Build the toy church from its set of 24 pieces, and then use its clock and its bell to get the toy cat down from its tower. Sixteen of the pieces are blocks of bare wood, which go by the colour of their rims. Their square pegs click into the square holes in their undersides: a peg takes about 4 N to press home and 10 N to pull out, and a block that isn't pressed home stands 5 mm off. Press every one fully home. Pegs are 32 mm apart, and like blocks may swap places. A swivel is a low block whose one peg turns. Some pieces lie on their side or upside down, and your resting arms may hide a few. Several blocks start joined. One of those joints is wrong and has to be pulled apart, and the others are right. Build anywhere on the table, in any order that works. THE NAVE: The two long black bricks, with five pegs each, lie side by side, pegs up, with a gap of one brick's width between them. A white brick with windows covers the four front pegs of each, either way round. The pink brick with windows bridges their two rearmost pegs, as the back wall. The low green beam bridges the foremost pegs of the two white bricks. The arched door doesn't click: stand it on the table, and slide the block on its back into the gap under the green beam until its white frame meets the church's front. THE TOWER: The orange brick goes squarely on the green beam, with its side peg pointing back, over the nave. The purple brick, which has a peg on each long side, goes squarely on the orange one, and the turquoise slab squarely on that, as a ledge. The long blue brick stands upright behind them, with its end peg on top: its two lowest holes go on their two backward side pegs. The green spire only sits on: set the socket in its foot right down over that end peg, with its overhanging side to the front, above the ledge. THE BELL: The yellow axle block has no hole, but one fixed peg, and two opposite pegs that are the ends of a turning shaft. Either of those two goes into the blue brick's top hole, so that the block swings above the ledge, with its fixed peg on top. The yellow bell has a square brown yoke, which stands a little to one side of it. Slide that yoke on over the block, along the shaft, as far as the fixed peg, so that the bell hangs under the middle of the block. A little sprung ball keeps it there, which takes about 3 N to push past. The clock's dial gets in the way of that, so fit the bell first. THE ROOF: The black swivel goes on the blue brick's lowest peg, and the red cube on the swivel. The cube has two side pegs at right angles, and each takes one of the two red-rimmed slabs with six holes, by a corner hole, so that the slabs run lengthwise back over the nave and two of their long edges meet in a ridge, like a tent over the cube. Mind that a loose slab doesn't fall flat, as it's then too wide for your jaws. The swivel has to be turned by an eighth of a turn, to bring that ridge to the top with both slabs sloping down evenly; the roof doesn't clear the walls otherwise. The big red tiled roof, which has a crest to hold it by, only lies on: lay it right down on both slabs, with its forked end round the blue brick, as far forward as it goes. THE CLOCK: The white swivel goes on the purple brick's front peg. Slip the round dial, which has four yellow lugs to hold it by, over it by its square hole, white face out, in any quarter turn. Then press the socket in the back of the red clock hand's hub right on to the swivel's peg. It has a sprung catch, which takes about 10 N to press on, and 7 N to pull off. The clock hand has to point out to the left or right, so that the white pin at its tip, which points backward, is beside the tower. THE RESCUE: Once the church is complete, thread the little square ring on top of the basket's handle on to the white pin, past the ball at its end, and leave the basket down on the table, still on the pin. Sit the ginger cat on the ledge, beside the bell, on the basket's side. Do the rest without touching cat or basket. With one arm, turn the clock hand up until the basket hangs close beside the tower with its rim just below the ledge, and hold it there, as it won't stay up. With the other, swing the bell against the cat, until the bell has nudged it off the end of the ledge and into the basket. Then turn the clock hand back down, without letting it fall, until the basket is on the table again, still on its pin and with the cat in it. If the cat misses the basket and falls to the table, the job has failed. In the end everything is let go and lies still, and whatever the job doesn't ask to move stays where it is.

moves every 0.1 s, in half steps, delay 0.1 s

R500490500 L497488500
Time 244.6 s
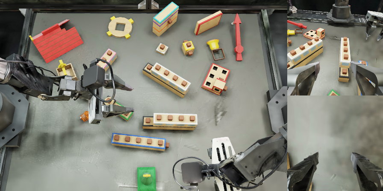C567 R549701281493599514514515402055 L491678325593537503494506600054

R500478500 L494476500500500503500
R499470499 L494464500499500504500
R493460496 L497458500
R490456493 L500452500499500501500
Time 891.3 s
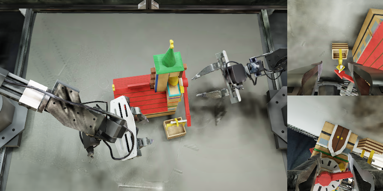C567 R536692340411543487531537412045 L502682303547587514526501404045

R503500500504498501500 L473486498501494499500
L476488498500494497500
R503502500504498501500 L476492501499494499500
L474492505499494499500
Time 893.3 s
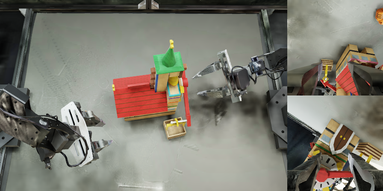C567 R537692341409540487534552422045 L474682302544587521543500410045

R504502501504500501500 L474508514501492499500
R503502500504500501500 L473508515500490500500
R504502499503500500500 L473506515500490500500
R503500500503498503500 L474508517501490499500
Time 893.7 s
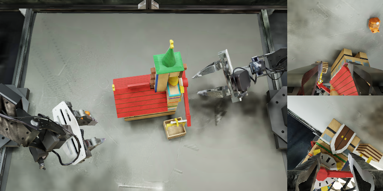C567 R537691341409539488534556425045 L469683303543587523547500412045

R506502497501498501500 L473508515501490499500
R504502501501500501500 L481506513503494500500
R503502500503500500500 L483508517503492500500
R504502499503498500500 L480510520501490501500
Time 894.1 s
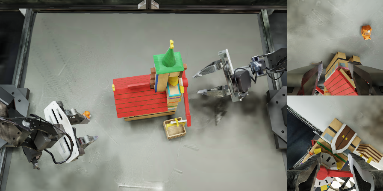C567 R537691342408538487534559427045 L464684305542587525551500414045

R504502501504500501500 L479512521500490500500
R504502499504498501500 L476514521500490500500
R503502500504500501500 L476514521501490499500
R504502499503500500500 L477512520503490500500
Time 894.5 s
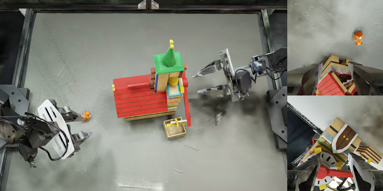C567 R537691342408537488535562430045 L459686307541587527556499417045

R504502499503500500500 L477514520501490501500
L483512517501492501500
R503500500504498501500 L484512518501492501500
R504500499504498501500 L483514520503490500500
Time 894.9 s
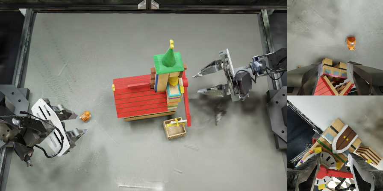C567 R537691342408537488535564432045 L455688310539587529561499420045

R504500501504498501500 L480514522503490500500
R504502501504500501500 L481514521503492500500
R504502499504500501500 L483514520503492500500
R504502499504500501500 L484512518501492499500
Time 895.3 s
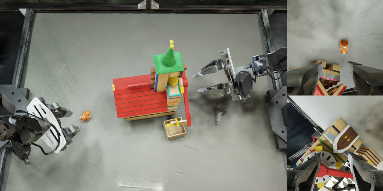C567 R537690342408536488535568435045 L451690312538587532565500424045

R504502499 L487510515500494500500
R504502499501500501500 L493514515
R503502500503498500500 L500516514501494501500
R504500501504498501500 L501518516501494501500
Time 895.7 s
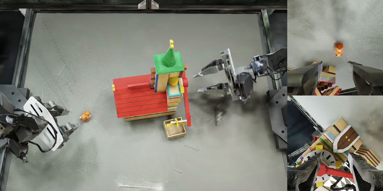C567 R537690342407535488535570438044 L449691314538587532566499425045

R504502501 L503518517
R504502501503500500500 L503518517501494501500
R504502499503500500500 L503516517501494501500
R504502499 L503516517
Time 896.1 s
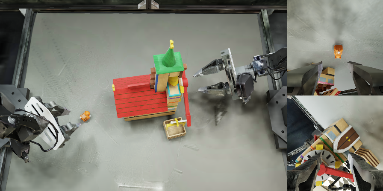C567 R537690343407535488535573441044 L449693315538587533567499426045

R504502499501500501500 L501516518
L501516516503496503500
R503502500504498501500 L503514514
R501500501507498501500 L503516514
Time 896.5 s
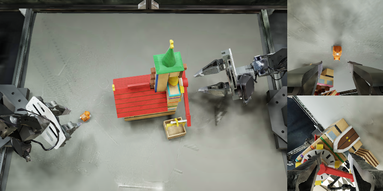C567 R537690343407534488534574442044 L449695316538587533567499426045

R501498501508498503500 L504516516
R501500501507498501500 L505516517
R501500501506498503500 L507516516
R501498501508498503500 L507516516
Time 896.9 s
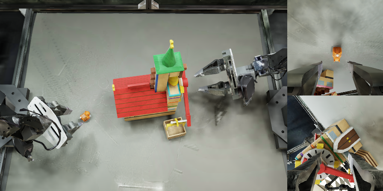C567 R537690343407534489534577446044 L449696316538587533567499426045

L504512513
L501510513
L501508510
L501506510
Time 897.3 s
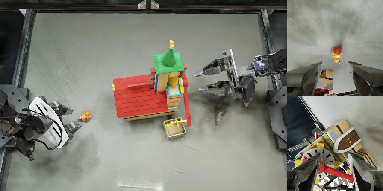C567 R538689343406533489534578448044 L450697317538587533567499426045

L501506513
L503506511
L501504507
L501502504
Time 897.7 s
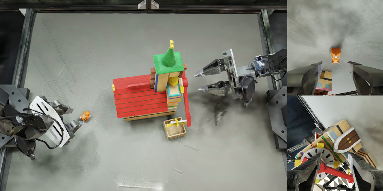C567 R538689343406533489534579448044 L450698318536587534568500427045

hold
hold
hold
hold
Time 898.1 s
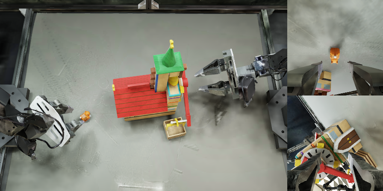C567 R538689343406533489534579448044 L450698318536587534568500427045

hold
L506510503
L510518507
L513522510
L510522510
L504522510
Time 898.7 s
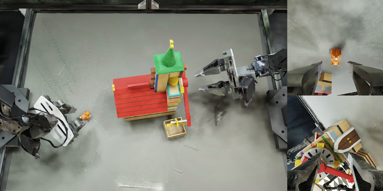C567 R538689343406533489534579448044 L452701319536587534568500427045

L504522510
L503520509
L501520510
L499516507
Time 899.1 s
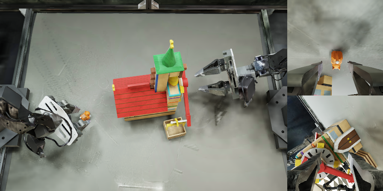C567 R538689343406533489534579448044 L453704321537587534568500427045

L499516507
L499516507
L499516507
L497510506
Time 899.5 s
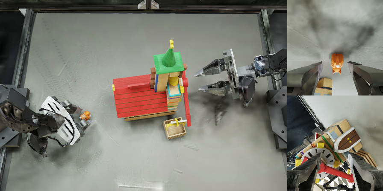C567 R538689343406533489534579448044 L454707321537587534568500427045

L496506504
L493504504
L494502503
L494502503
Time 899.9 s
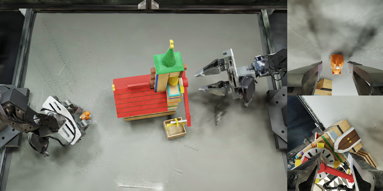C567 R538689343406533489534579448044 L455707322537587534568500427045

L491504503
L494502503
hold
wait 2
L500498500501498499460
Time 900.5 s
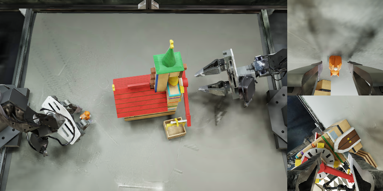C567 R538689343406533489534579448044 L454708322536587534568500427045

L499500499501500499460
L500500497500500500470
L501500499500502500479
L500500497500502500479
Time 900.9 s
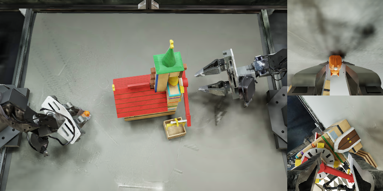C567 R538689343406533489534579448044 L454708322536587535569500428022

L499500499500500500479
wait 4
R501500499504498501500 L507488496499502499490
R500498497508494503500 L511480494499502496490
R499496499510494504500 L517474492497500494490
R500500497510496504500 L516468493497500494490
R500498497510496504500 L516462493
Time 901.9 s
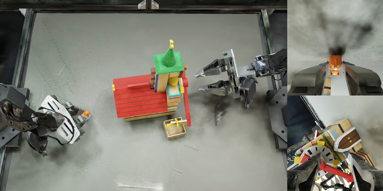C567 R538689343406532488534582454044 L454706322537587534569499427022

R501498499507496504500 L514460495
R500500497507496504500 L513464496
R500500500507498504500 L513464496
R500500497506498503500 L510462496
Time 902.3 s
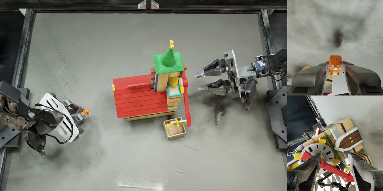C567 R537688342405530488532586459044 L455700322538586534568499427022

R501500499507498501500 L510458496
R500500497507496501500 L510456496
R501500499506498503500 L510464499
R500500497506498503500 L514466492497496494490
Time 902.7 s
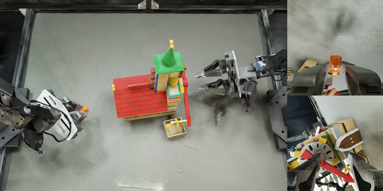C567 R537688342405529488531588464044 L455695322538586534568499427021

R501498499506498503500 L520464486497494494490
R500500500506498503500 L523462483497494494490
R501500499506496503500 L524462482494494494490
R501500499506498503500 L521462485494494494490
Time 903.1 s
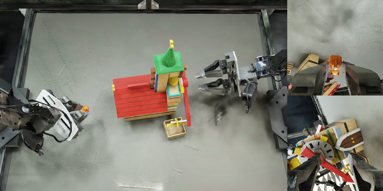C567 R537687342405527487530590468044 L457690320538586534571497429021

L519470487496496496490
R500502497504498501500 L520470486496494496490
R500500497506498503500 L523468483496494496490
R500500497506498503500 L524466479496492496490
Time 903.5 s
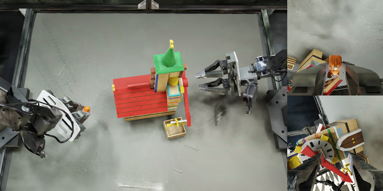C567 R537687342404526487529591472044 L459686318538586534573495432021

R500500497506498503500 L524466479496492496490
R500500497506496503500 L524468479496492496490
L521474485496494496490
R501500499504498501500 L524474488497492497490
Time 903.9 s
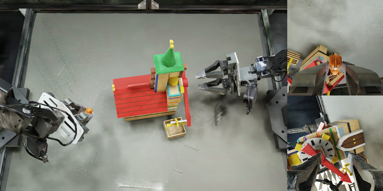C567 R537687342404525487528593476044 L461682315537587534575493435021

R503498500506498503500 L530472488497492497490
R501500499507498501500 L531472489497490497490
R501498499506498503500 L534470489497490497490
R500500497506498503500 L534470489499490499490
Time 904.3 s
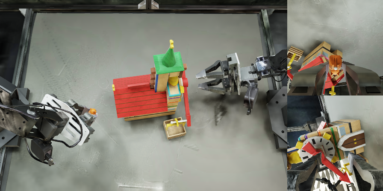C567 R537686342404524487527594480044 L465679314536587534578492438021

L530474490499492496490
R501500499504498501500 L530474493499492496490
R501500499506498503500 L533474496500490497490
R501500499507498501500 L535472496500490497490
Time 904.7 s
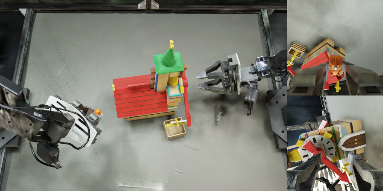C567 R537686342404523486525595483044 L469675312534587536581492441021

R501500499506498503500 L537472495500490497490
R501500499506498503500 L538472496500488497490
L533476499499490496490
R501500499504500501500 L533476502499488496490
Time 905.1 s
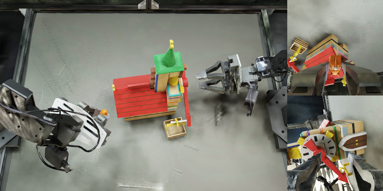C567 R537685342403522486524596488044 L473672311532586538583494445021

R501500499507498501500 L534474506499488496490
R501500496507498501500 L538474505500486497490
R500498497506498503500 L540472506500486497490
R500498497507498504500 L538472505499486496490
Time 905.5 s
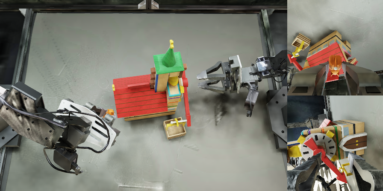C567 R537685342403521486523597492044 L478670310530586541586494449021

L531476506499488496490
R501500499504500501500 L534476506499488496490
R501500496504498501500 L537476506500488497490
R500500497506498503500 L538474508500486497490
